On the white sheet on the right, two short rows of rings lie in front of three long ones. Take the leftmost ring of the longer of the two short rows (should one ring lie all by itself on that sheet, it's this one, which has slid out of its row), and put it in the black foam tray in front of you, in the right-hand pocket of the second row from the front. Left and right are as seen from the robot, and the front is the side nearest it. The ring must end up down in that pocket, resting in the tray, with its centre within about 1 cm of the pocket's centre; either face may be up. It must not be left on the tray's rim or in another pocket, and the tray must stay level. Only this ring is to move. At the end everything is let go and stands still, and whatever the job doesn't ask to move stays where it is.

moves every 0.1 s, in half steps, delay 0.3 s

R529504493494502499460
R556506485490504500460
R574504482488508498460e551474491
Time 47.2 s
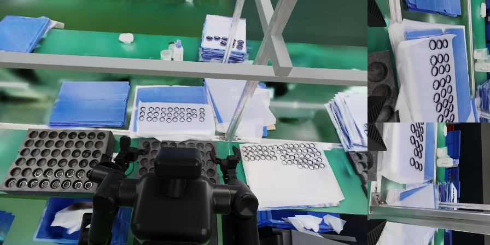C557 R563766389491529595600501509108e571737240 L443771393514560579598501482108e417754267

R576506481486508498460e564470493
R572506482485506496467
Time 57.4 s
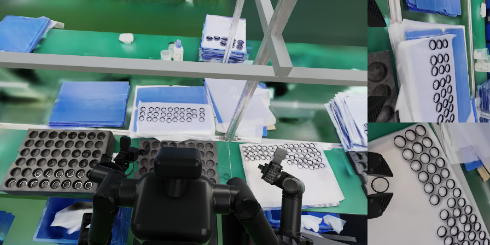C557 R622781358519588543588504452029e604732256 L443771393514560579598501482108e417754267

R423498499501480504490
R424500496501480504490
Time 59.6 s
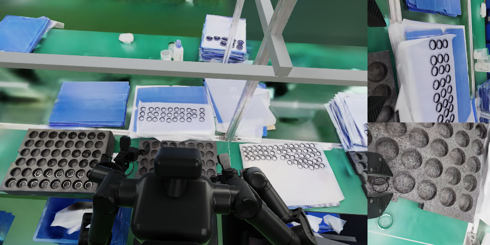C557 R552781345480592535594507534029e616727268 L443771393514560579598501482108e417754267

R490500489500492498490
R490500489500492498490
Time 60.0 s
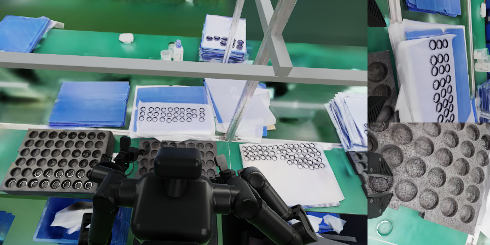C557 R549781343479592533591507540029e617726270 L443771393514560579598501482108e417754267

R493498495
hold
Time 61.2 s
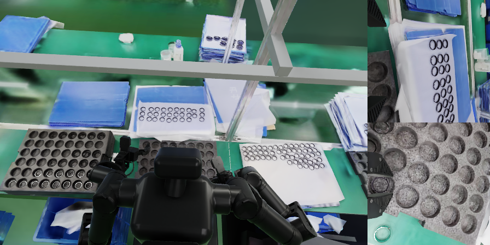C557 R547784341478592531589505545029e617727272 L443771393514560579598501482108e417754267

R500516498
R499512496
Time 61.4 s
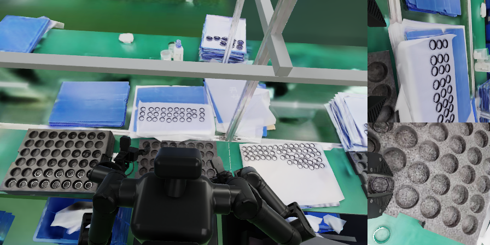C557 R547785342478592532589505545029e616728272 L443771393514560579598501482108e417754267

R500506498
hold
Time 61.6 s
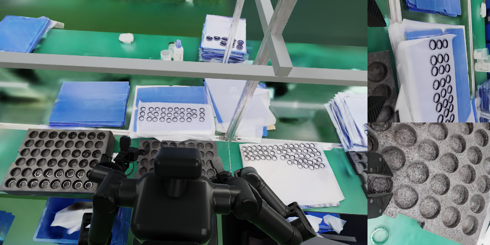C557 R546787342478592532589505545029e617727272 L443771393514560579598501482108e417754267

hold
hold
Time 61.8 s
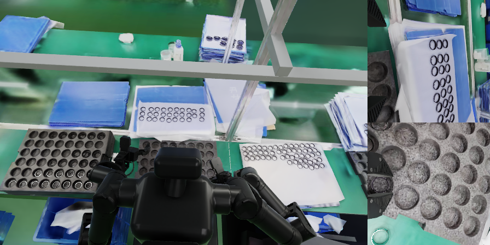C557 R546787342478592532589505545029e617728272 L443771393514560579598501482108e417754267

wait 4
R500500500500500500514
R500500500500500500506
R500500500500500500505
hold
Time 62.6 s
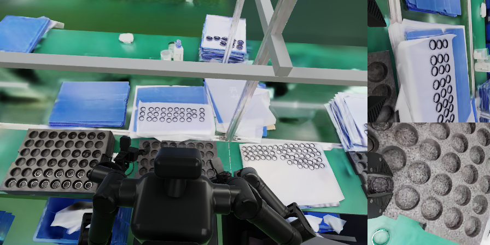C557 R546788342478592531589506545029e616728271 L443771393514560579598501482108e417754267

hold
hold
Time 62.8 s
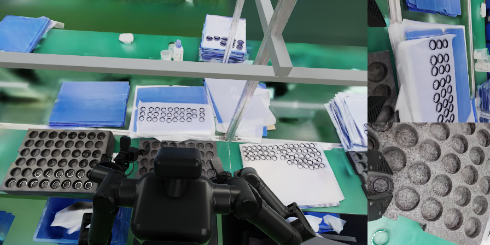C557 R546788342478592531589506545034e616728271 L443771393514560579598501482108e417754267

R503470504500500502500
R503442506499500504500
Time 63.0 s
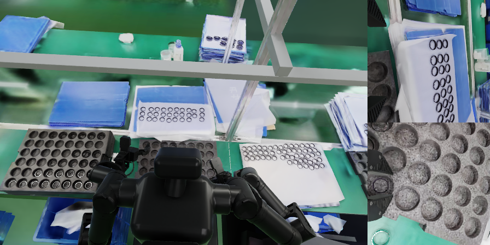C557 R546788342478592531589506545034e617728271 L443771393514560579598501482108e417754267

R504436513499496504500
R505444517499496504500
R504468513
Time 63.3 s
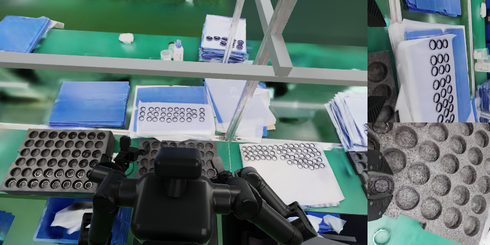C557 R546784341477592530589508545034e618726273 L443771393514560579598501482108e417754267

R503490508e500500502
hold
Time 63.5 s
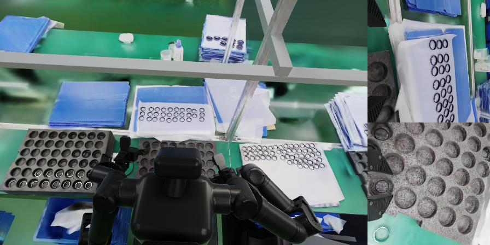C557 R546778342475592529588510546034e622722277 L443771393514560579598501482108e417754267

R496498501
R496498501
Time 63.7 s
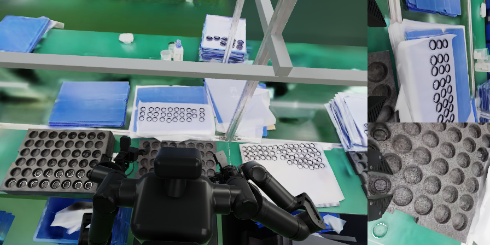C557 R547776343475592529588510546034e623720279 L443771393514560579598501482108e417754267

R496498499
hold
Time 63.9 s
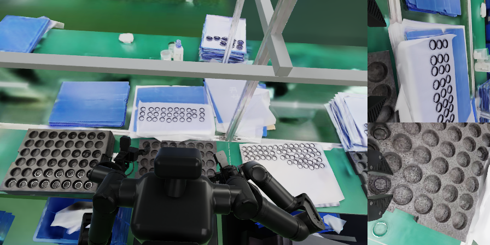C557 R547775344475592529588510546034e623721279 L443771393514560579598501482108e417754267

hold
hold
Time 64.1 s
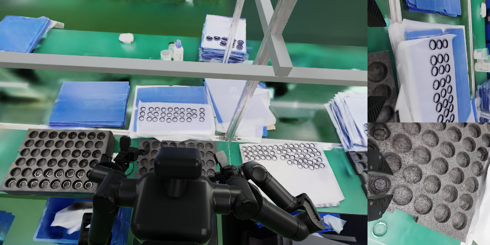C557 R547775344475592529588510546034e623721279 L443771393514560579598501482108e417754267

hold
hold
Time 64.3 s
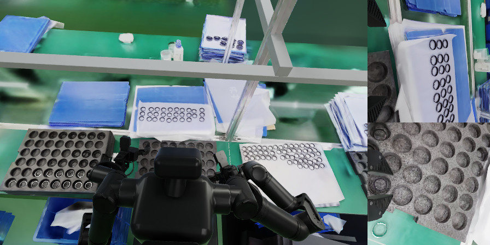C557 R547775344474592529588510546034e623721279 L443771393514560579598501482108e417754267

hold
hold
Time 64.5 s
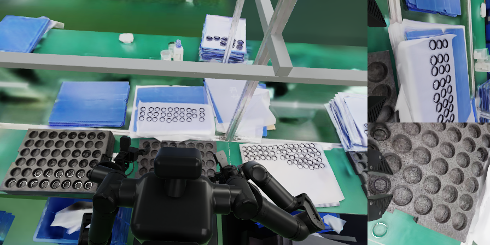C557 R547775343474592529588510546034e623721279 L443771393514560579598501482108e417754267

hold
hold
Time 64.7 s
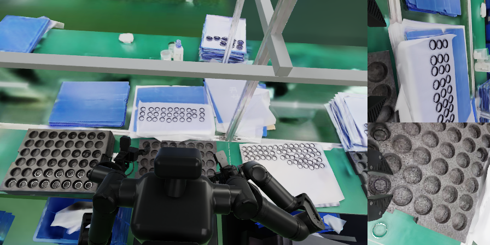C557 R547775343474592529588510546034e623721279 L443771393514560579598501482108e417754267

hold
hold
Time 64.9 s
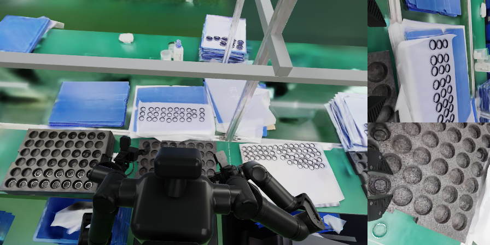C557 R547775343474592529588510546034e623721279 L443771393514560579598501482108e417754267

hold
hold
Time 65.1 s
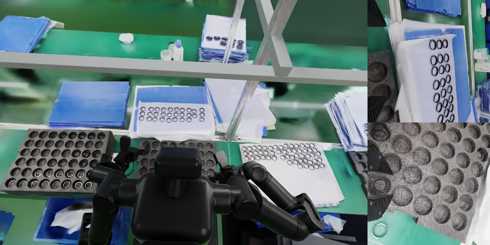C557 R547775343474592529588510546034e623721279 L443771393514560579598501482108e417754267

done
